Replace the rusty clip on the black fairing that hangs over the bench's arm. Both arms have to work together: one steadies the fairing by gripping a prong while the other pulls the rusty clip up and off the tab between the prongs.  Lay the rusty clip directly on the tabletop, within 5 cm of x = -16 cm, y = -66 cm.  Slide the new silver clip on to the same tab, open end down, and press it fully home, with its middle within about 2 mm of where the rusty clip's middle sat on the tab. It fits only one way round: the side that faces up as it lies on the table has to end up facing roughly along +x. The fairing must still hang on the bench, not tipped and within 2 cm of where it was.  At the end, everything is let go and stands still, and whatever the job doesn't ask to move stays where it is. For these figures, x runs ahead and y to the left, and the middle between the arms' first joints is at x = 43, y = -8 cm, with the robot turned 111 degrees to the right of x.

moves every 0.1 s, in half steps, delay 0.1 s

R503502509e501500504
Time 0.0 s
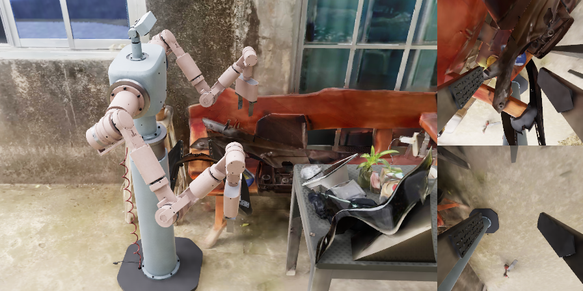C535 R515796555499600500487500401082e469762542 L537797763499600500557500418082e492763745

R514506531501500496500e505502514
R524512566503496494500e509504527
R532518602506494494500e516504540
R533520635509494492500e517502550
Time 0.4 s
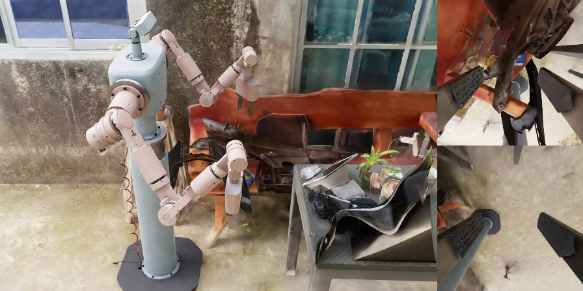C535 R520799571502600503489503401082e471763548 L537797763499600500557500418082e492763745

R528522667510492490500e519502560
R516520693513490490500e521500568
R498516715517488492500e521498574
R476512726519488493500e520494575
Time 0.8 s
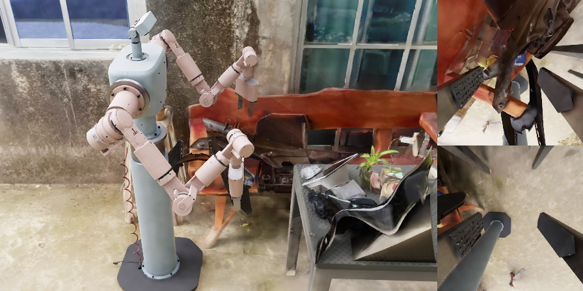C535 R522804605507599512494512401082e474763558 L537797763499600500557500418082e492763745

R452508727520488495500e518490577
R429506721520488498500e517488575
R411506702517490500500e515484574
R396506683516490502500e513482571
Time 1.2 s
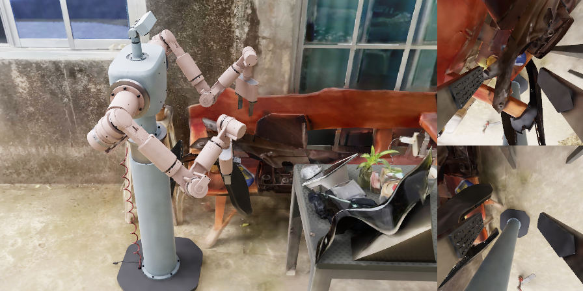C535 R508807650507596525499526403082e477761573 L537797763499600500557500418082e492763745

R388506658514490503500e511480564
R388506629511492506500e510480557
R400506601508492506500e507480551
R416506575507494504500e505484540
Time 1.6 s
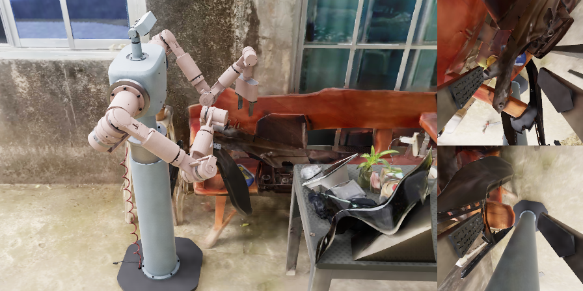C535 R483809679500594534502534406082e479757585 L537797763499600500557500418082e492763745

R437504552504496501500e504488530
R464502529e502492520
R488498514e503496509
R500496506
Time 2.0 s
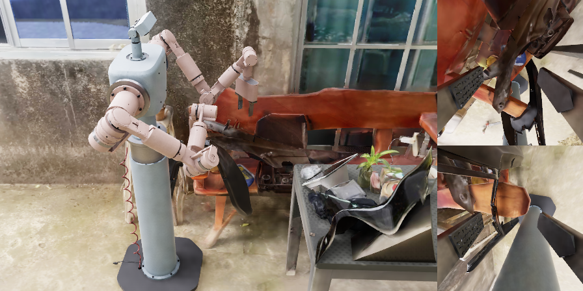C535 R476810684499594535504535406082e479756589 L537797763499600500557500418082e492763745

R503496503
R503496503
R503496503
R503496503
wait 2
L503500497e500500500
L510498487499502499500e501500501
L519496471496506496500e503498503
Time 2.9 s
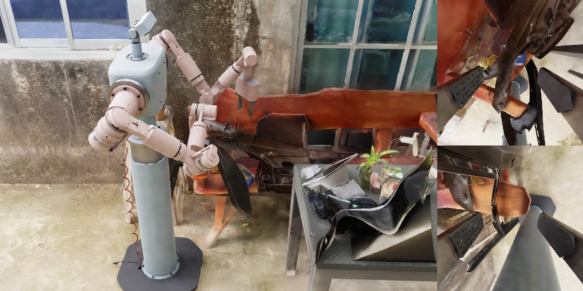C535 R476810684499594535503535406082e480756589 L537797762499600499557500418082e492763745

L525496457493510496500e506498506
L529496444493512496500e505498509
L528494431490514496500e507498510
L521494418489516497500e508496509
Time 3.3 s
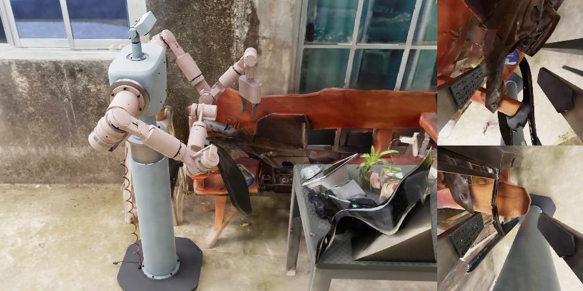C535 R476810684499594535503535406082e480756589 L543796750502600493551493414082e493763747

L510496410489516500500e510496510
L499498401489518505500e511494512
L484500396487518510500e511494512
L467500399488518514500e510494510
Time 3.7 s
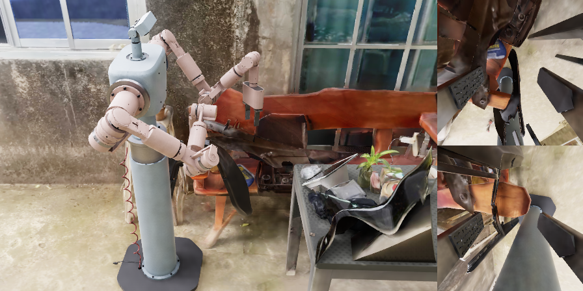C535 R476810684499594535503535406082e480756589 L542796727496598483541486410082e496762749

L450502404491518517500e510494510
L435504412491516520500e508496511
L424506421494516523500e507496510
L416506433498514527500e508494509
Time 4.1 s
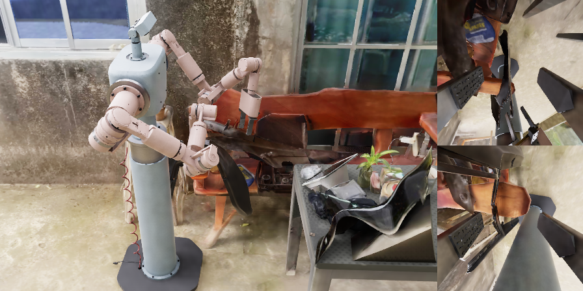C535 R476810684499594535503535406082e480756589 L530796710481596479534486407082e497761751

L411506447501512527500e507494507
L412504460502512526500e507496507
L417502471504510524500e506496506
L427500482505506523500e506496506
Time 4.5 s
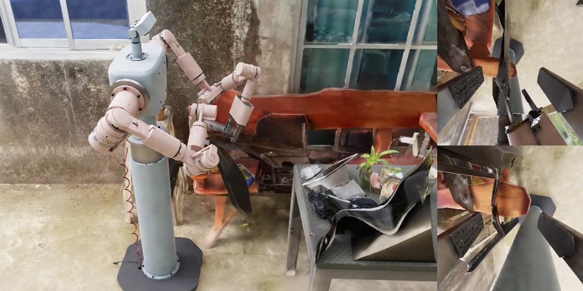C535 R476810684499594535503535406082e480756589 L512796701462591482529494405082e499760752

L441498487504506518500e504496504
L455500493504504513500e503498503
L475500497504502507500e503498500
L490500498e501498499
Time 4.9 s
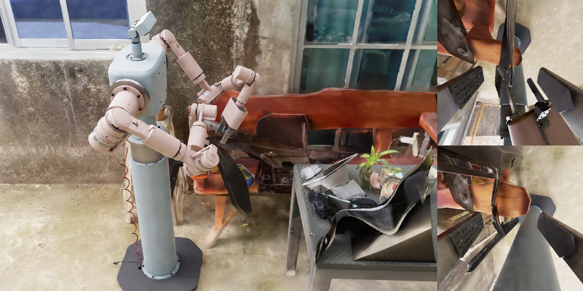C535 R476810684499594535503535406082e480756589 L502796699452587486527500404082e499759753

hold
hold
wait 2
R500504511500502503495 L496506499500500500495
R500508523501502501495 L493512496500500500495
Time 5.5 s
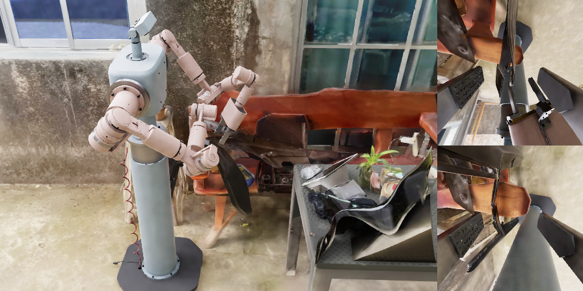C535 R476810685499594535503535406079e479756590 L501797699452587486527500404079e499759753

R498508524500502500491 L493512496500502500491e508496523
R497510523500502500491 L493512496500502500491e511492526
R497510523500502500491 L494514500500500500491
R497508523500502500491 L493514498500500500491
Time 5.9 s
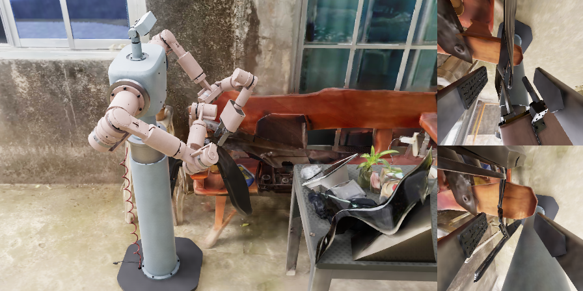C535 R476812690499594535501535406066e478756594 L500799698452587486526499403066e500759756

R497506523500502500491 L493512498500500500491
R497506520500502500491 L493510498500500500491e503498511
R497506517500502500491 L493510498500502500491e505496514
R498506516500502500491 L494510500500502500491
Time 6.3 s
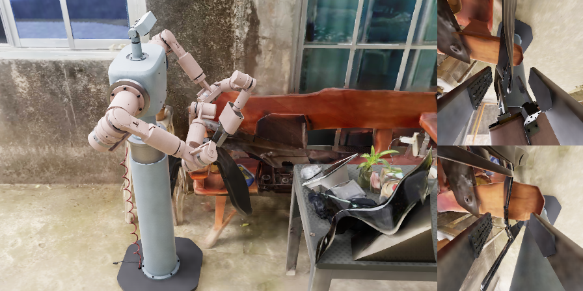C535 R476813694500594535500535406050e477756597 L498802697452587487526500403049e500760757

R498504510500500500491 L497506500500500500492
R498506507500500500491 L497506500500500500491
R500508508500500500491 L496508499500500500491
R500508508500500500491 L496508499500500500492
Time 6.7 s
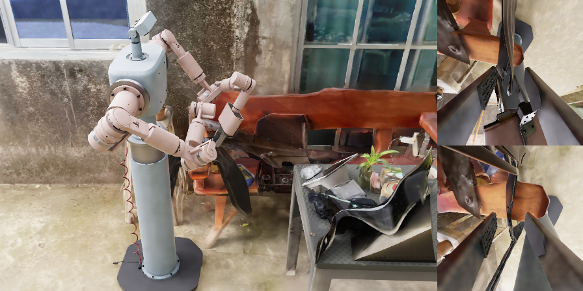C535 R476815696500594535499535406035e476756599 L497803697451586487526500403035e500760758

R498508507500500500491 L496508499e505496509
R500506506500500500491 L497506500e507494510
R499506504500500500491 L497506500500500500491
R500506503500500500491 L497506500500500500495
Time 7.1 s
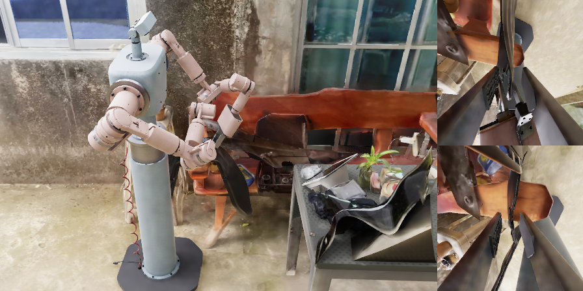C535 R476816697500594535499535406020e475757600 L497804697452587487526499403026e499761759

R500508503500500500494 L497506500500500500496
R500508503 L497506500
R499506501 L497504500
R499506501 L497504500
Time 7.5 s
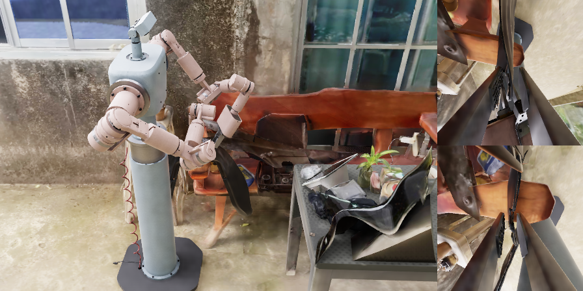C535 R476817697500594535499535406017e475757600 L496805696451586486525499403023e499761760

R499504501 L499504499e507494507
R500504503 L500502500500500500495e508492509
R501504501 L501500501500500500495
R500504500 L500500500500500500491
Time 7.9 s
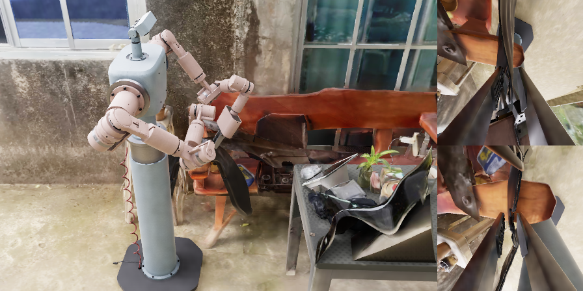C535 R476818698500594535499535406017e475757600 L496806696452586486526499403016e500761761

R499506501 L500500500500500500492
R500506503
R501506501
R500504500
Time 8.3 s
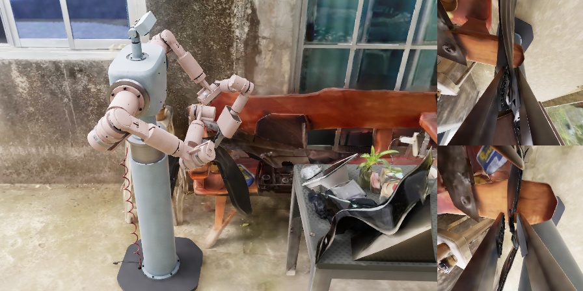C535 R476819698500594535499535406017e474758600 L496806696452586486526499403011e500761761

R499504501
R500504503
L500500500500500500495
L500500500500500500495
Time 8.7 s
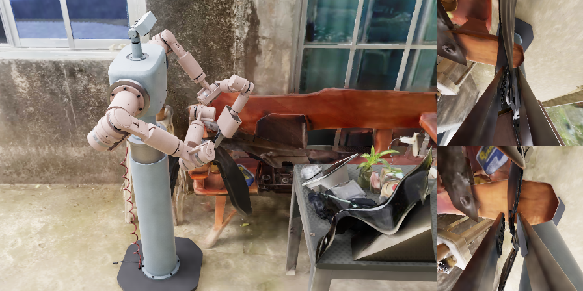C535 R476820698500594535499535406017e474758601 L496806696452586486526499403008e500761761

L500500500500500500495
L500500500500500500495
L500500500500500500495
L500500500500500500505
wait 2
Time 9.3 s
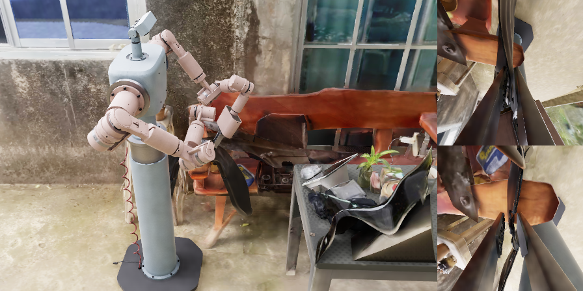C535 R475820698500594535499535406017e474758601 L496806696452586486526499403008e500761761

hold
R499500499
hold
R500502497500500500495
R501502499500500500495
R500500500500502500495
R500500500500500500495
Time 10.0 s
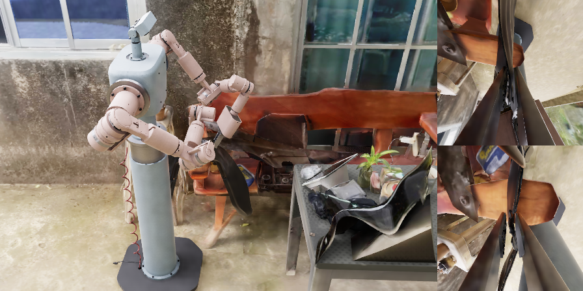C535 R475820698500594535499535406009e474758601 L496806696452586486526499403008e500761761

R500500500500500500495
R500500500500500500495
R500500500500500500495
R500500500500500500495
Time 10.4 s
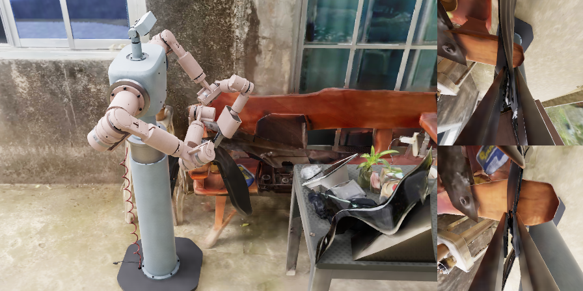C535 R475820698500594535499535406006e474758601 L496806696452586486526499403008e500761761

R500500500500500500495
R500496500500500500507
R500494500
R500492500
R500490497
R500488497
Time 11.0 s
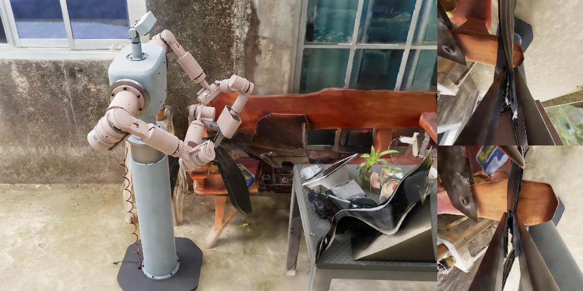C535 R475819698501594535499535406006e474757601 L496806696452586486526499403008e500761761

R500488500
R501484499
R501482499
R501474499
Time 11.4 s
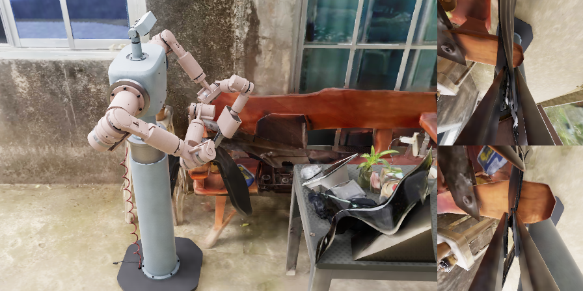C535 R476816697501594535499535406006e475756601 L496806696452586486526499403008e500761761

R500466497
R497456486
R496450473
R495450452
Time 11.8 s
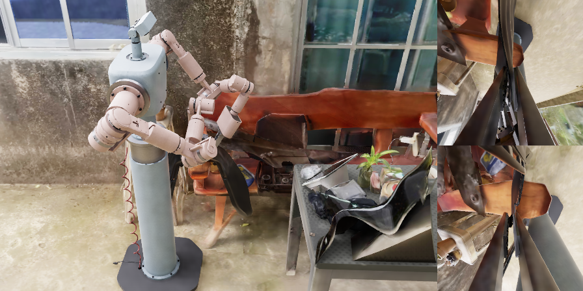C535 R474807695500594535499535406006e478754599 L496806696452586486526499403008e500761761

R491452436
R493452432
R494452433e531474448
R498472460e522478465
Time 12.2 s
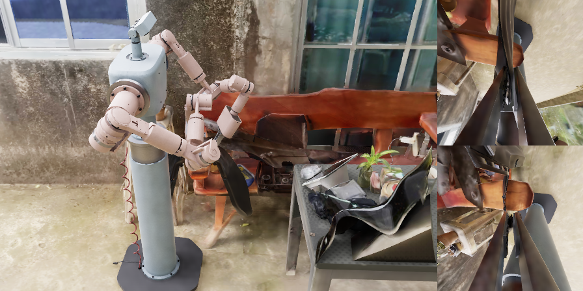C535 R472797681500593536499536407006e482751592 L496806696452586486526499403008e500761761

R504494487
hold
hold
L500500500500500500523
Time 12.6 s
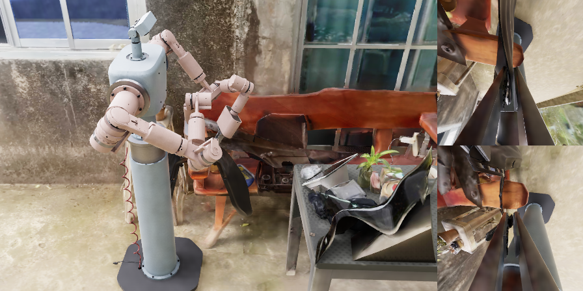C535 R472796680500593536499536407006e484749589 L496806696452586486526499403014e500761761

L500500500500500500523
L500500500500500500510
hold
hold
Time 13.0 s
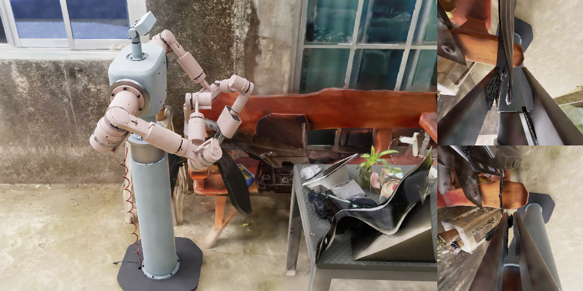C535 R472796680500593536499536407006e484749589 L496806696452586486526499403030e501759761

hold
L517470506
L535438513
L539434535
L531444553
L516470537
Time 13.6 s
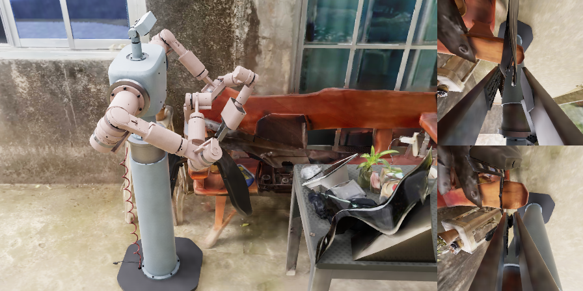C535 R472796680500593536499536407006e484749589 L502794703451586487525500403030e505754762

L505492511
hold
hold
R508502500501502501500e500502494
R534508504504510501500e502502484
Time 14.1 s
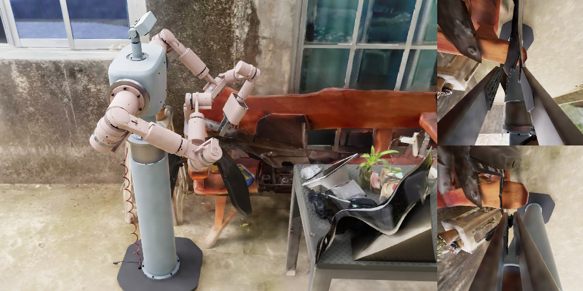C535 R474796680501593536498536407006e484750587 L503793705452587487526500403030e506753765

R569518506507520502500e503504469
R609528501510528502500e505504456
R647536486511536500500e504504444
R683542466513544496500e504502432
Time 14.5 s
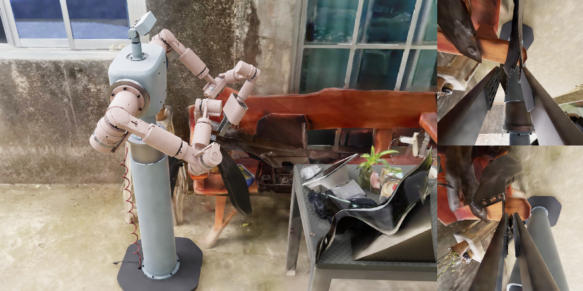C535 R498802680509590543478543413006e484750578 L503793705452587487526500403030e506753765

R712546438513548490500e502500424
R737548400512552486500e499498418
R749546358510554482500e495496414
R744540318506552477500e490494412
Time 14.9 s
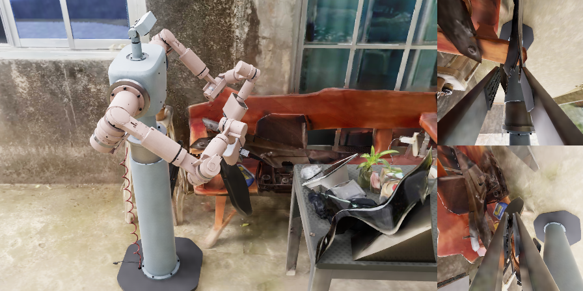C535 R541810663531585544457553427006e484750565 L503793705452587487526500403030e506753765

R735532280502552473500e486492413
R712522252498550472500e485488418
R682512239495546472500e483486422
R648500241493542473500e482486429
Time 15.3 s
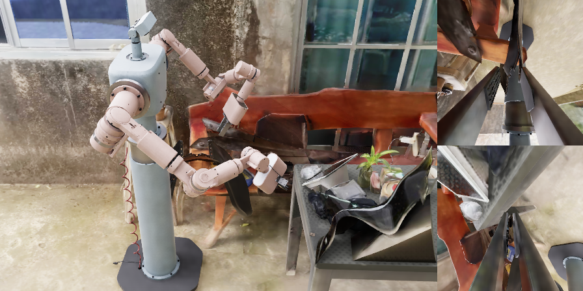C535 R585815616560575528446564444006e481748549 L503793705452587487526500403030e506753765

R611492260491536476500e481488440
R578488292489528480500e483488450
R550486344492520486500e487490463
R526490406497512491500e492494477
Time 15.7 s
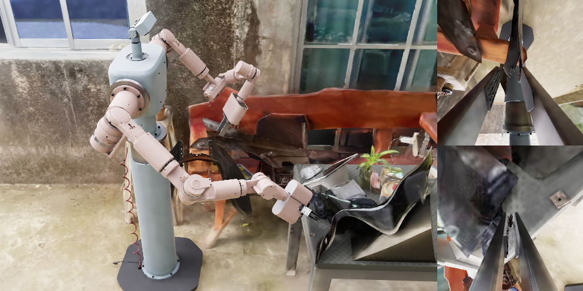C535 R603813574575566509445568452006e478746539 L503793705452587487526500403030e506753765

R509496463e497498491
R502500493
hold
hold
